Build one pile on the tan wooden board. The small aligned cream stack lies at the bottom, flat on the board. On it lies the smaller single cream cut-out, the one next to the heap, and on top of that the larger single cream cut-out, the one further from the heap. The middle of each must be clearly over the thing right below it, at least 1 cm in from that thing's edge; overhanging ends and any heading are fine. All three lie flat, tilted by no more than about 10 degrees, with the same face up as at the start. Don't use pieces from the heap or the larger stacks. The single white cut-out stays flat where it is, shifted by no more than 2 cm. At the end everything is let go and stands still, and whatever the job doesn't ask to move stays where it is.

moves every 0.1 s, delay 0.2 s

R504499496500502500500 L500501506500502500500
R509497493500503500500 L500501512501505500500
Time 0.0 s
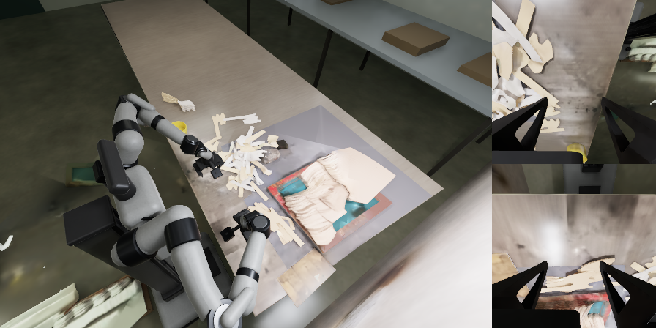C553 R504738336498600502451497587089e487663254 L458737413500600501415501448089e384650432

R512497491500504499500 L499502517501506500500
R511497491499504499500 L498502515501505500500
R511497491499504500500 L499501515501505500500e498487496
R513496490500505500500 L500500516501505500500e499486496
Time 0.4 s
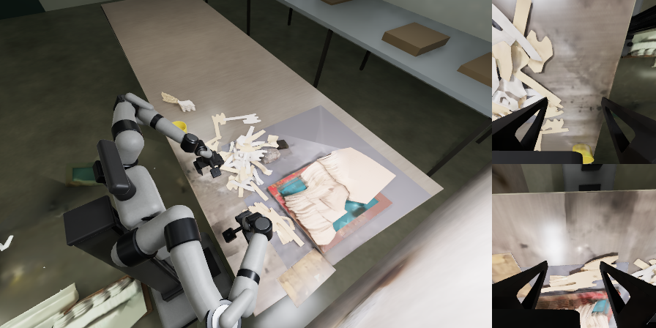C553 R506737334498600502453497588089e487661254 L458738416500600501411500454090e383648432

R514496489500505499500e497484499 L503498518502505499500
R513496489500505499500 L505497516501506498500
R515495489499505499500 L501500516501506499500
R515495489499505499500 L500500518501505500500
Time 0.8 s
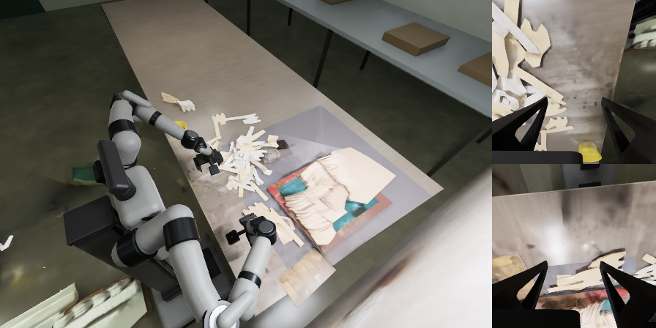C553 R510737330497600502459497591089e486657253 L457740421499600502408500460090e382645430

R510495493 L500500511501503500500
R510495494500503499500 L500500511501503499500
R511495493501504499500 L500501512501505499500
R514495490500505499500 L499501516501505500500
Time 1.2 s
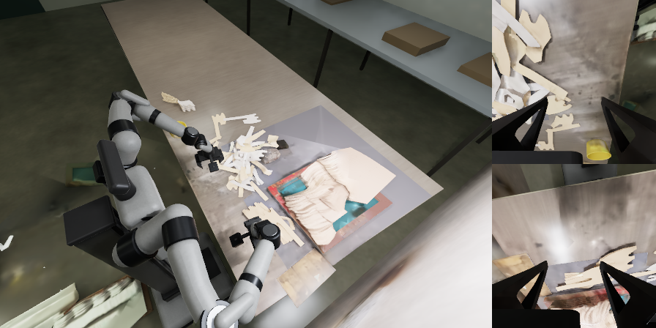C553 R514737327498600501464498593089e485655252 L458740426500600503406501467090e381644430

R514494489500504499500 L500501516501505500500
R515494489500504499500 L500501515501505500500
R514494490500505499500 L499502515501505500500
R513495490500505500500 L499501514500505500500
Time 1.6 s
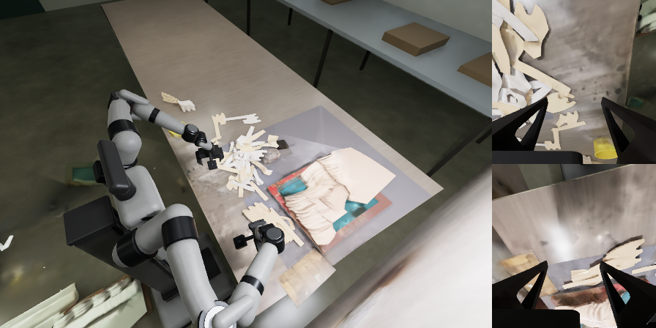C553 R517736324498600501469498595089e485653252 L458741431500600504404501473090e380644430

R513494491500504500500 L498501514500504500500
R514494490500504499500 L498501515501504500500
R513494491500504499500 L499502515501505500500
R513494490500505499500 L500501514501505500500
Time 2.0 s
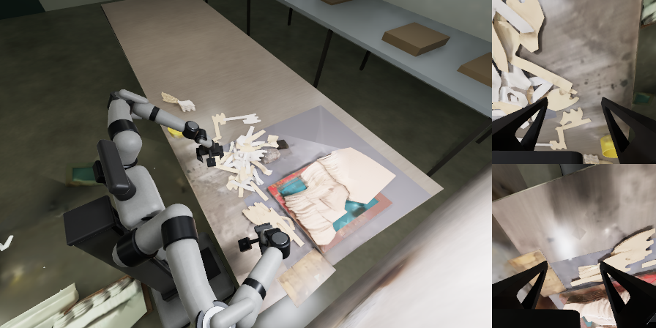C553 R523736320498600501475498597089e484651251 L457742436500600504402501481090e380644430

R514494490500505499500 L499501514501505500500
R514493490500504499500 L500502513500506500500
R514493490500504499500 L500502514500505500500
R512494491500504500500 L500502514501505500500
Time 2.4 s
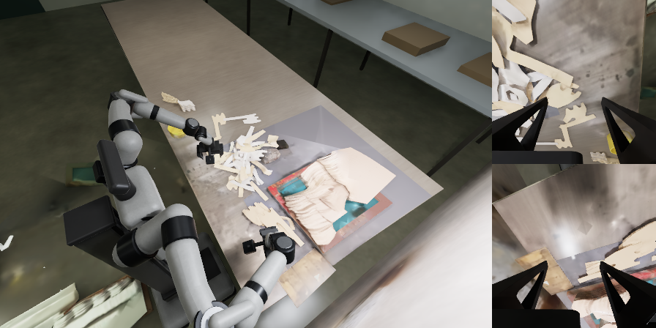C553 R527735316499600501481499598089e484650251 L457743441500600505401501488090e380644430

R512494491500504500500 L500501513501505499500
R513494490500504499500 L501501513501505499500
R513494491500504499500 L501501513500506499500
R513493490500505499500 L502502513500506499500
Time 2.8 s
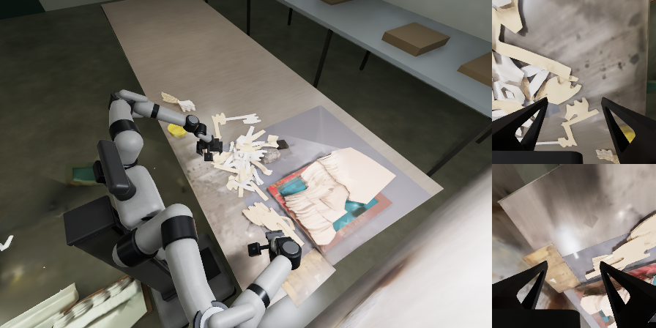C553 R532734312499600501487499599089e484650251 L456743447500600506400500495090e380645431

R513493490500505500500 L502502512500505499500
R513494491500504499500 L503502511500505499500
R514494490500504499500 L503501512501506499500
R512494491499504499500 L503502512501506499500
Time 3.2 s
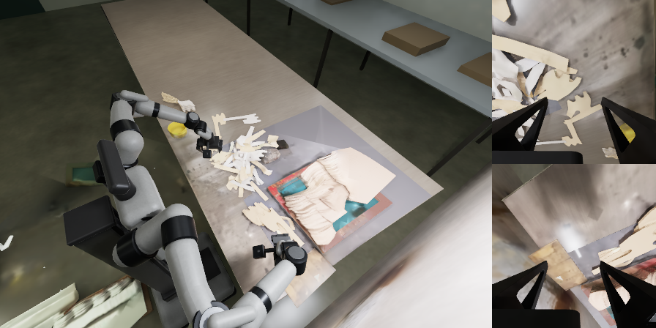C553 R536733309499600501493499600089e483650251 L455744452500600506400500501090e381646431

R513494490499504500500 L502502511500506499500
R513494492500504500500 L502502512500506499500
R513495491500504499500 L503501513500505499500
R512495491499504499500 L503502512500505499500
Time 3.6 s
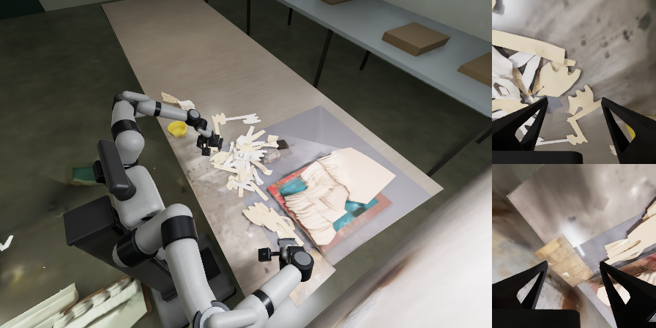C553 R540732305499600501499499600089e484650251 L455745457501600507400500509090e382647432

R511495492499503500500 L503502510500506499500
R511495492499503500500 L502502511500506499500
R510495493500503499500 L503502513500506499500
R510494493500503499500 L503502514500506499500
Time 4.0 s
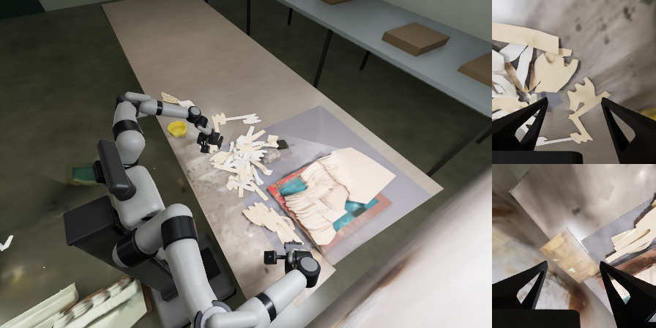C553 R546732300499600500506500600089e484651252 L455746463501600508401500517090e384649433

R510494493500503500500 L502503513500506499500
R511495493500503500500 L502503512500507499500
R510496493499503500500 L502503513500507499500
R506496496 L503501507500504499500
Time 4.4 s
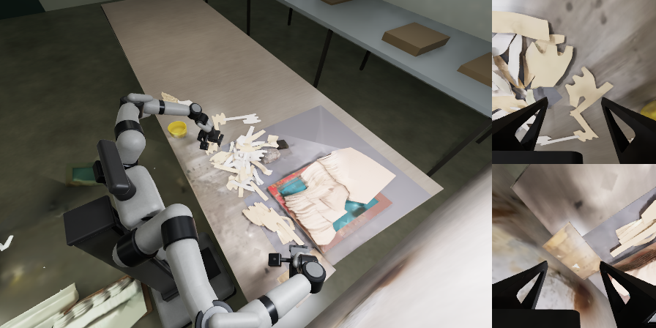C553 R549731298500600500510500599089e485651252 L455747468502600508403500524090e386651434

R502496500 L503502506500504500500
R501495502 L503502509500505499500
R501495501 L503502513500506499500
R501496500 L502502512500506499500
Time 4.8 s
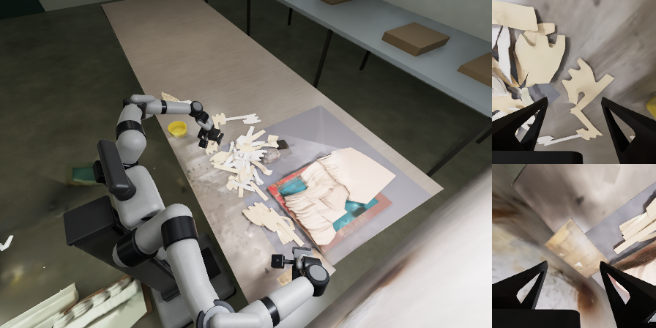C553 R551731296499600500514500599089e485652252 L454748473502600509405499532090e389654434

R501496500 L503502509500505499500
R501497500 L503503507499505499500
R501498500 L502502507499504499500
L503501505499503499500
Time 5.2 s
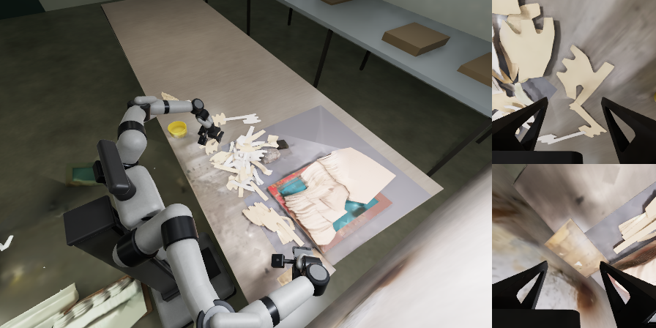C553 R551730296499600500513500599089e485652252 L454748478503599510407499538090e391657435

L503501504500503499500
L503501504500503499500
L502501504499503500500
L502501504499503500500
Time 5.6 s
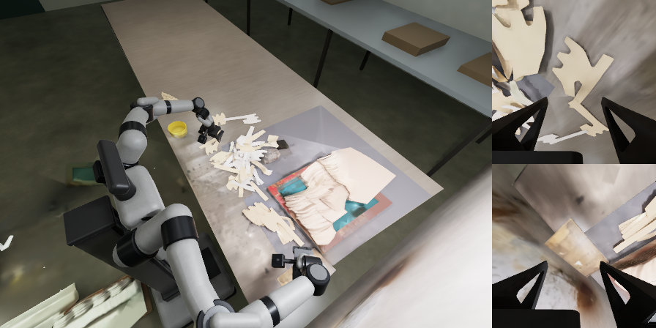C553 R551730296500600500513500599089e485652252 L454749482503599510410499543090e394659435

L504501504499503499500
L503501503499503499500
L502501503
L503501502500502499500
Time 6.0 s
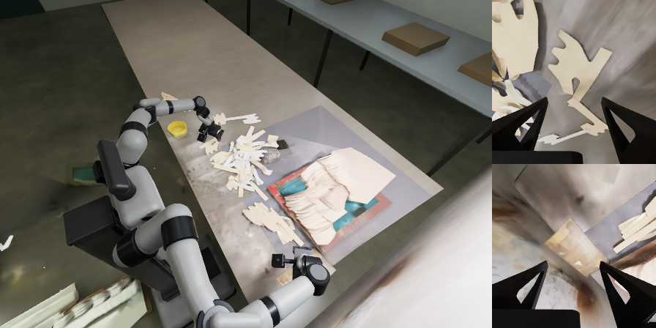C553 R552730296500600500513500599089e485652252 L454749484503599510411498546090e396661435

L503501502500502499500
L502501502499503499500
L502501503
L502501503499502499500
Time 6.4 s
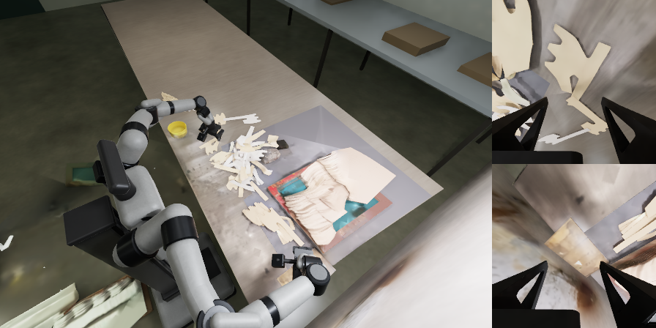C553 R552730296500600500513500599089e485652252 L454750486503599510412498548090e398662435

L503501502499503499500
L503501502
L503501501
L502501499
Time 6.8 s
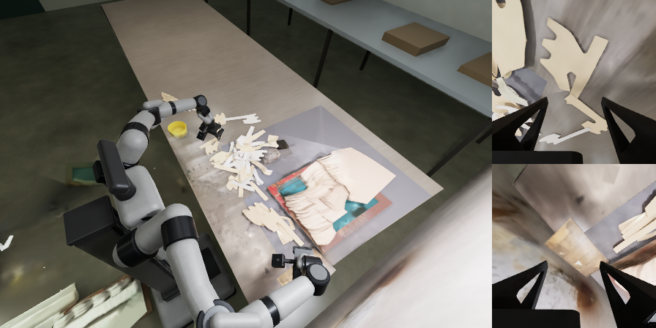C553 R552730296500600500513500599089e485652252 L454750488504599510414498551090e400664435

L502500498
L502499498
L502499498
L502499499
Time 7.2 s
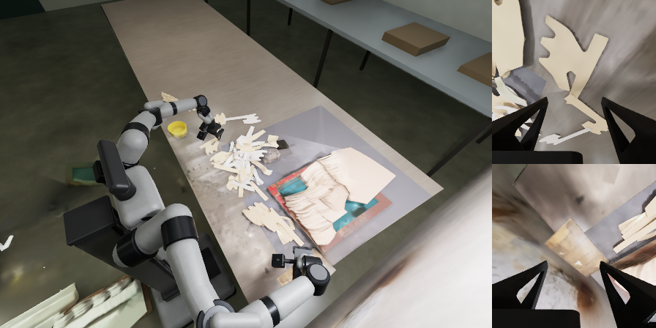C553 R552730296500600500513500599089e485652252 L454750488504599510414498551090e401665435

L501499499
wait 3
L504509499502500499500
L506516499504500498500
L505515499503500498500
L501513500
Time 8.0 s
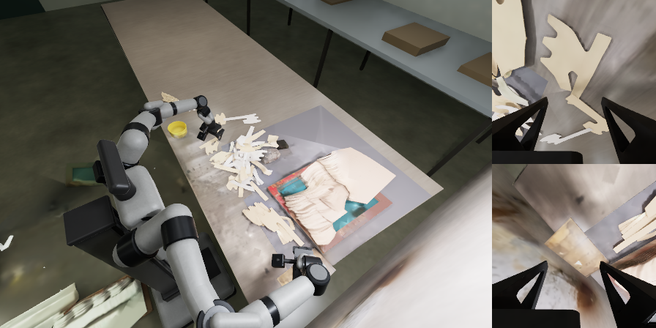C553 R552730296500600500513500599089e485652252 L456752488506599510414500551090e401665435

L500511504502499500500
L501511504503498499500
L502511500
L501509500
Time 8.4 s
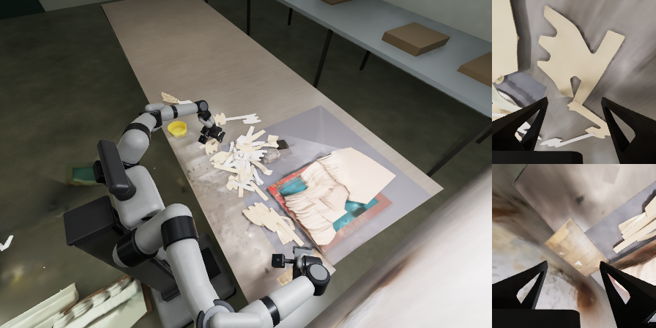C553 R552730296500600500513500599089e485652252 L456756488506599512414499552090e400667435

L501506501
L503506501
L501504502
L501504502
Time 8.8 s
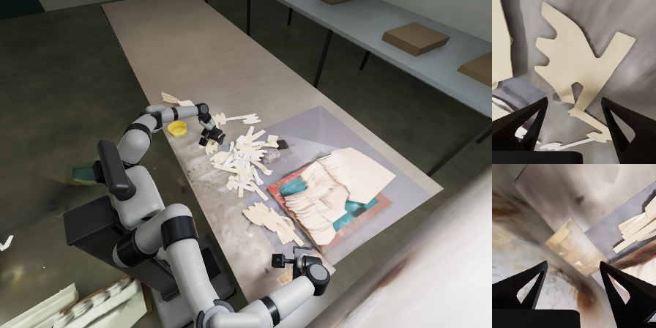C553 R552730296500600500513500599089e485652252 L456760487507599513414499551090e400669435

L501505502
L501506502
L500504502
L500502502
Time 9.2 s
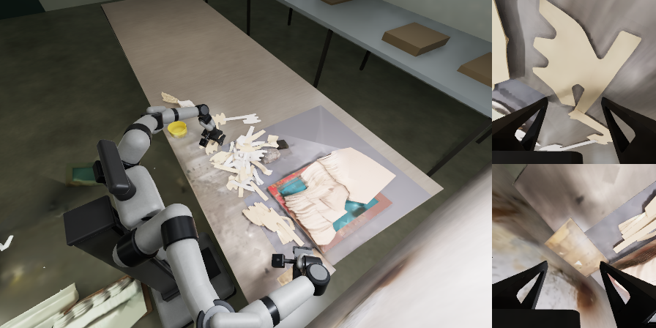C553 R552730296500600500513500599089e485652252 L457761487507599513414499552090e401670435

L500502502
L500502502
L500502502
L500502502
L500502501
L499502501
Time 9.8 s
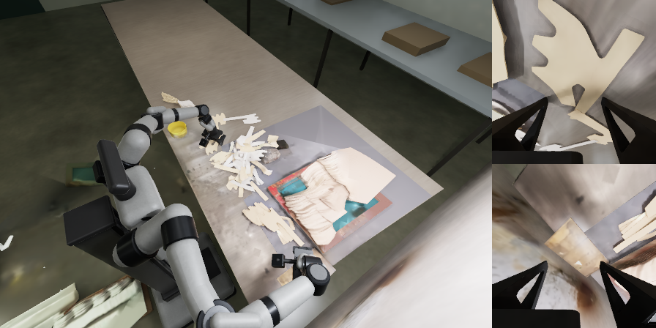C553 R552730296500600500513500599089e485652252 L457761487507599513414499551089e401670435

L499502501
hold
hold
hold
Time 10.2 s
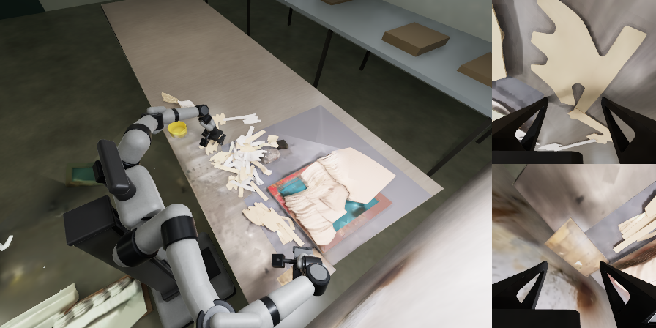C553 R552730296500600500513500599089e485652252 L457761488508599514414499551089e401671435

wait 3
L500501499500500500495
L500501499500500500495
L499501499500500501490
L498501499500501501490
L497501500500501501490
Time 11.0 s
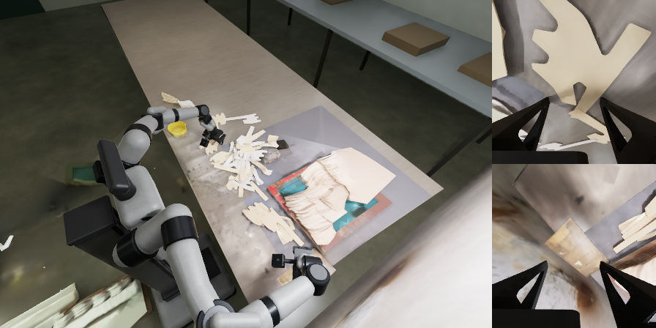C553 R552730296500600500513500599089e485652252 L458761488508599514414500551083e401671435

L496501500500500501490
L497501499499500501490
L498501498499500501491
L497501500500500501495
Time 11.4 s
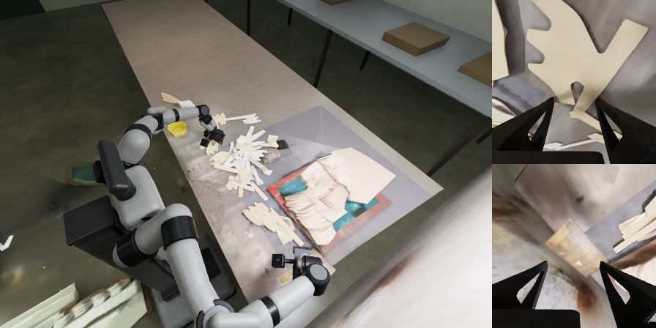C553 R552730296500600500513500599089e485652252 L458761488509599514414500551069e401671435

L497500500
L498501499
L499501499499501501505
hold
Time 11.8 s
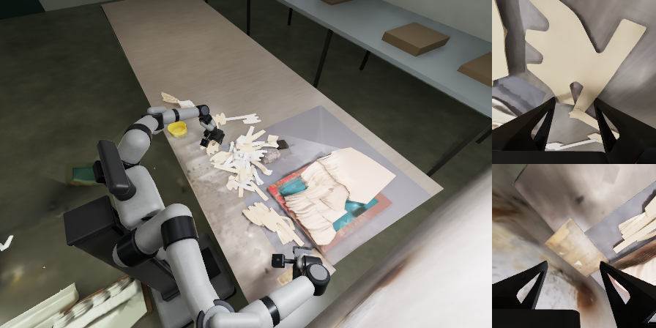C553 R552730296500600500513500599089e485652252 L458761488508599514414500551064e401671435

L497501500
L498501500
hold
L495497501
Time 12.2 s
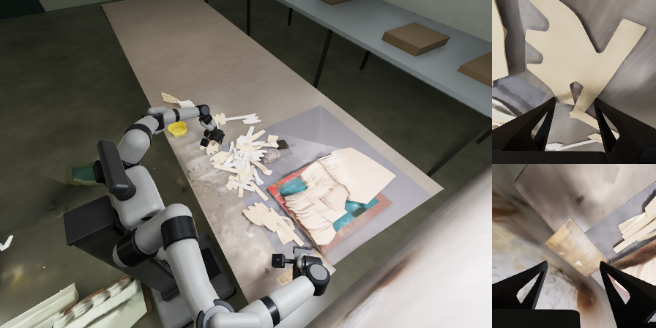C553 R552730296500600500513500599089e485652252 L458761488508599514414500551064e402671435

L490492504
L488485502498500501500
L490479501497500501500
L496481497496504501500
L502484495494509501500
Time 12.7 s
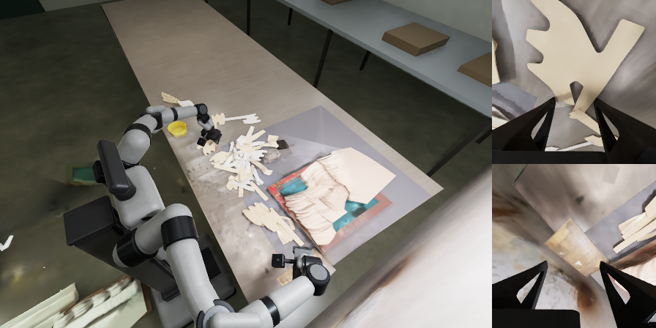C553 R552730296500600500513500599089e485652252 L452761487504599511414498551064e401670435

L505490493494513501500
L512493488494515500500
L516493485494517500500
L513494486494517501500
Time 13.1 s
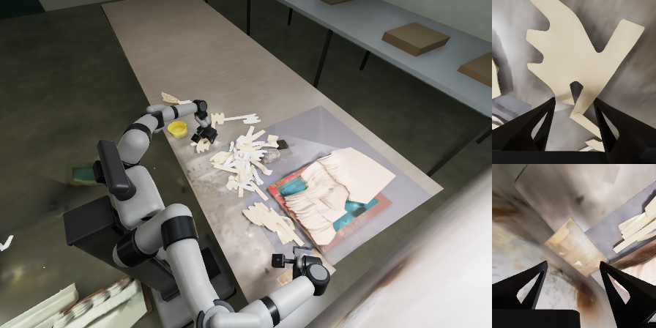C553 R552730296500600500513500599089e485652252 L446758486497600504422495562064e402670435

L512485484499512495500
L512476481504508490500e460468505
L501465488510503488500e447450503
L494457498512499486500
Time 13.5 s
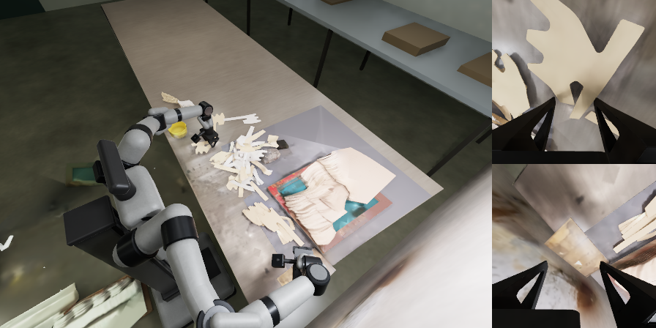C553 R552730296500600500513500599089e485652252 L449757479496600498435499576064e403672435

L503463504509499489500
L505479505504499494500
L508492502501500497500
L510493500500500497500
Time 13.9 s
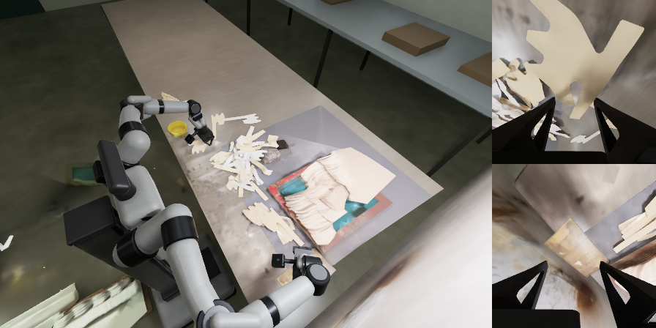C553 R552730296500600500513500599089e485652252 L446747475509599510437498577064e385656435

L511493500500500497500
L511492500500500497500
L508494500
L507495501
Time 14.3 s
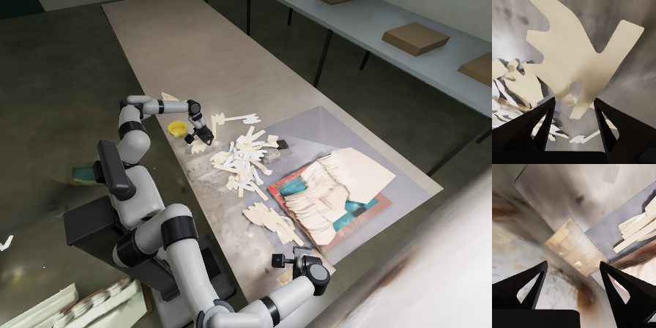C553 R552730296500600500513500599089e485652252 L446747475509599510436498577064e385655435

L505496501
L503498500
L502499500
hold
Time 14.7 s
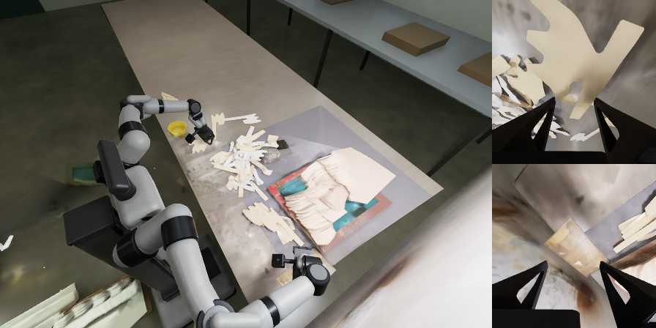C553 R552730296500600500513500599089e485652252 L447746475510599510436499577064e385655435

hold
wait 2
L507499490
L514499481
L520498472500500500500
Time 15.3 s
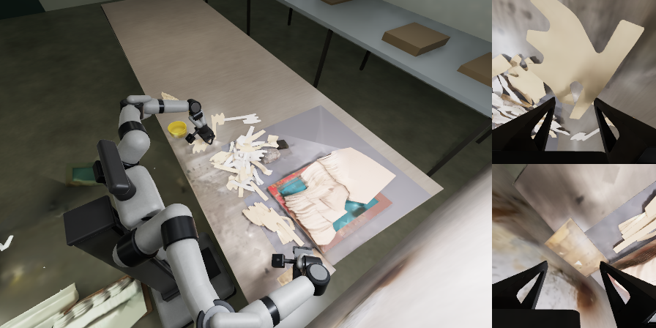C553 R552730296500600500513500599089e485652252 L448746475510599510437499577064e385655435

L521499470500499500500
L521499471500499500500
L522498471
L521499470500499500500
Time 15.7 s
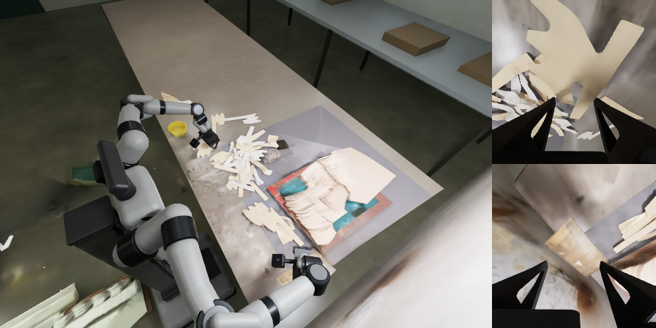C553 R552730296500600500513500599089e485652252 L456745465511599510435499576064e386654434

L523498468
L514499479
L514499480500499500500
L516500476
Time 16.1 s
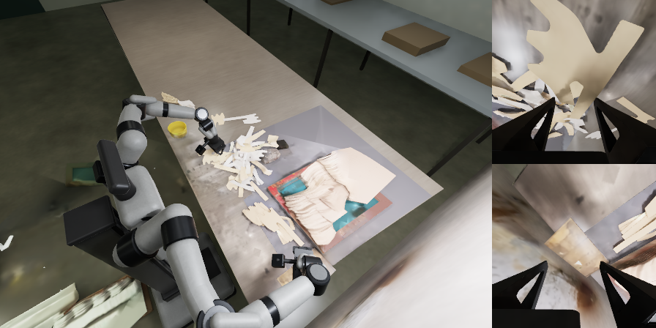C553 R552730296500600500513500599089e485652252 L465744454511599510434500575064e388654434

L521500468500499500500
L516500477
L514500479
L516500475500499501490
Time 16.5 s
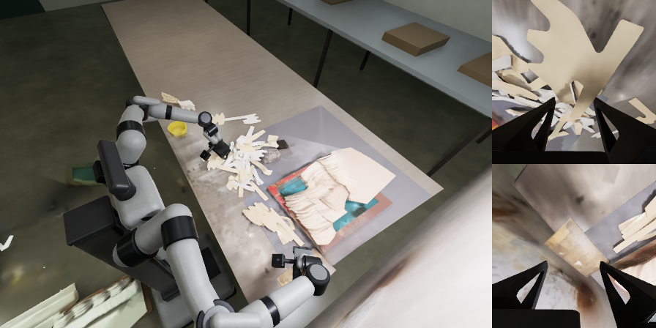C553 R552730296500600500513500599089e485652252 L470744446511599511432499573064e390655434

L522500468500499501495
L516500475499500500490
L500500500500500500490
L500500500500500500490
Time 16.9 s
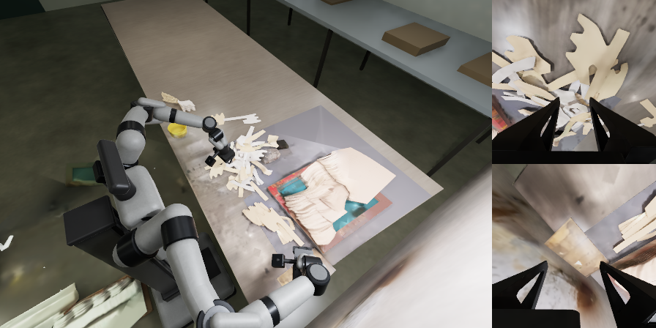C553 R552730296500600500513500599089e485652252 L479744435511599511431499572049e394657434

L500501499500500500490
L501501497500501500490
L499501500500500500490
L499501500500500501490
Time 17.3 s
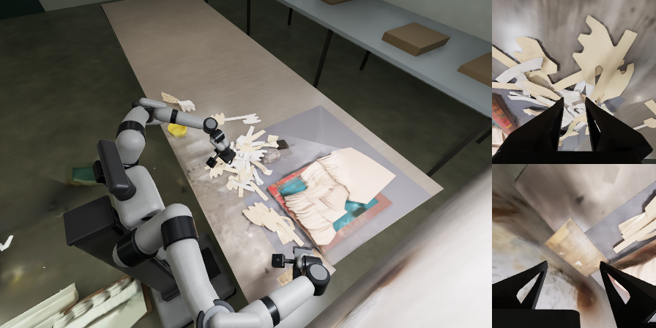C553 R552730296500600500513500599089e485652252 L479743434511599511431500572032e395658434

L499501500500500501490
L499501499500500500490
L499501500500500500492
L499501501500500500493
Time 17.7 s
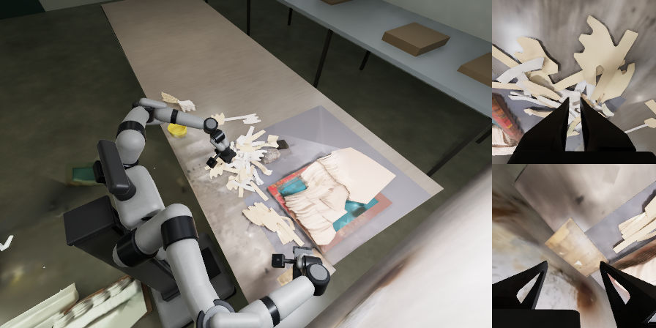C553 R552730296500600500513500599089e485652252 L480743434511599511431500572016e395658434

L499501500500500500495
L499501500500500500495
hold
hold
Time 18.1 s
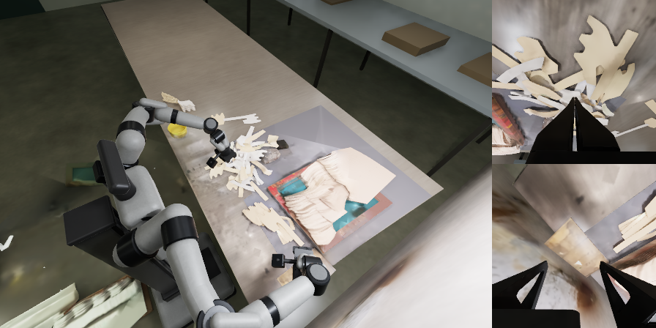C553 R552730296500600500513500599089e485652252 L480743434511599511431500572001e396658434

hold
L494503505501500499522
L489507510501499497522
L483510513501498497540
L483510513501498498533
L486508510501499498521
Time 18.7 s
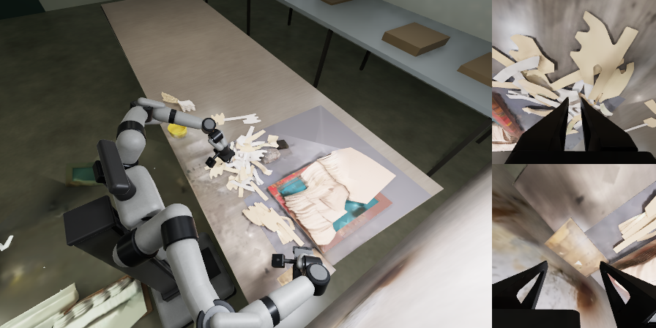C553 R552730296500600500513500599089e485652252 L478745436514598512431502572025e393657434

L492504505501500499506
L493504503500500499530
L495503503500500498530
L493504505500499499518
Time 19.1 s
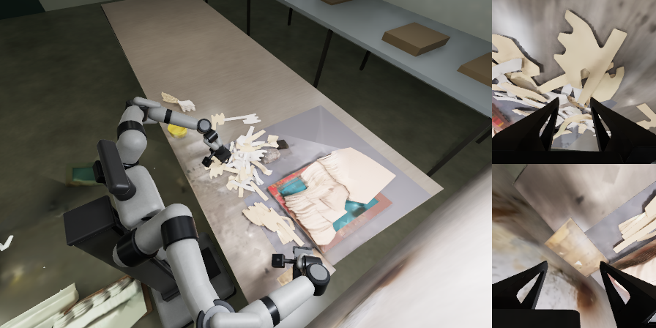C553 R552730296500600500513500599089e485652252 L473747440516598513430502571051e389656434

L493504504
L495503503501499499500
L495503504
L495503503
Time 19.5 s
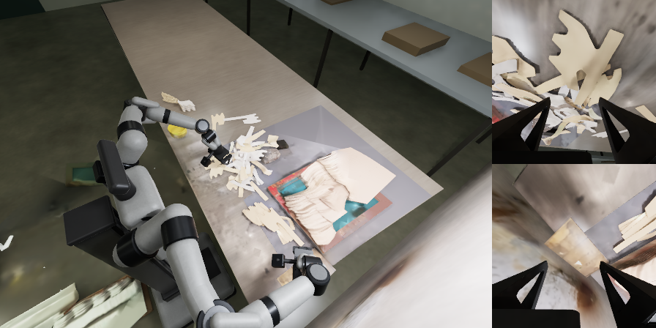C553 R552730296500600500513500599089e485652252 L472748442518597514429503571080e388656434

L495503503
L496502502
L497502501
L498502500
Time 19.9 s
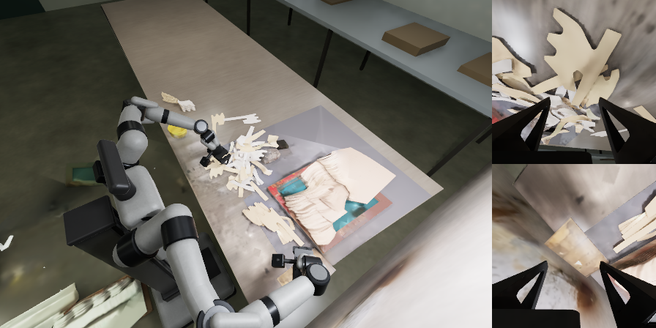C553 R552730296500600500513500599089e485652252 L470749443519597514429503571080e387656434

L498502500
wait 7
L501507501500500499500
L501513501
L501514500
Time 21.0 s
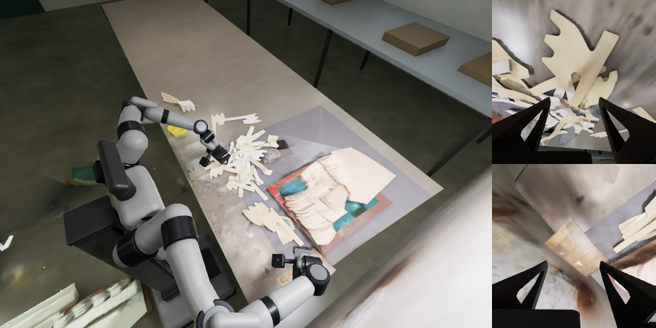C553 R552730296500600500513500599089e485652252 L470750443519597514429503571080e387656434

L502511500
L504509499
L504508500
L503505501
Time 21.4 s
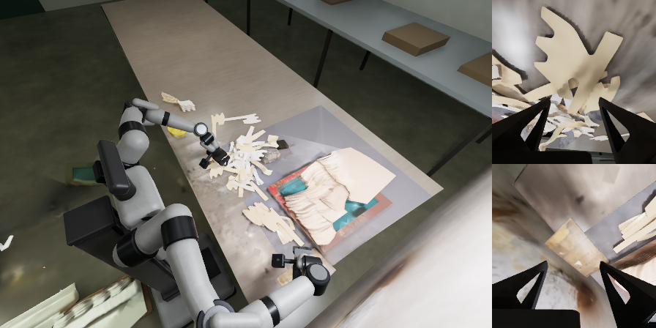C553 R552730296500600500513500599089e485652252 L469754443519597515429503571081e387658434

L503504500
L503504500
L503504500
L503505501
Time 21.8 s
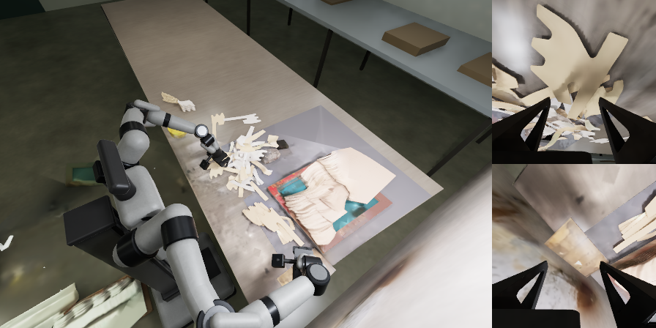C553 R552730296500600500513500599089e485652252 L469757443519597514429503571081e388660434

L504505501
L504504501
L504501500
L504500501
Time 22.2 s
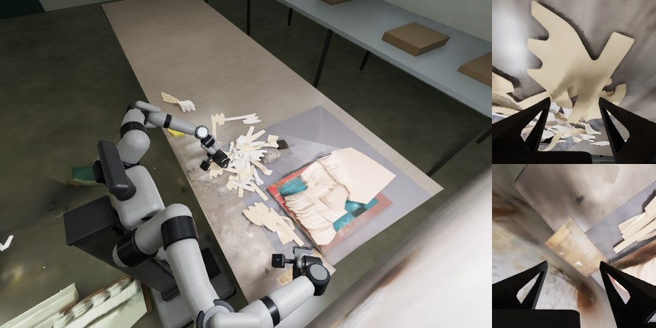C553 R552730296500600500513500599089e485652252 L469759443518597514429503571081e388661434

L503499501
L503499500
L503499500
L503499500
L503499500
hold
